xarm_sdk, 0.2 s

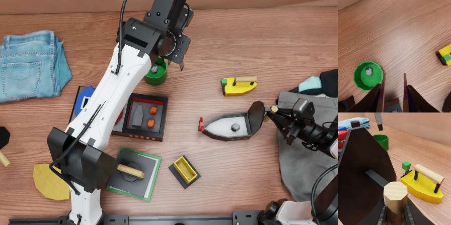R 295 -269 134, 64 73 -23, 75 -66 1, 17. L 451 5 246, 48 -26 -84, -48 -88 0, 27. Camera 25 31 893, 34 -1 -94, -3 -100 0
right.set_servo_cartesian([295.1, -268.7, 134.3, 178.2, -76.9, 50.7])
right.set_gripper_position(157)
left.set_servo_cartesian([451.3, 5.5, 246.0, -179.8, -33.3, -28.5])
left.set_gripper_position(247)

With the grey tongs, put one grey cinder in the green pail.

right.set_servo_cartesian([295.3, -268.9, 134.3, 177.8, -77.0, 51.1])
right.set_gripper_position(0)
left.set_servo_cartesian([420.6, -18.1, 259.0, -180.2, -34.3, -31.9])
left.set_gripper_position(233)
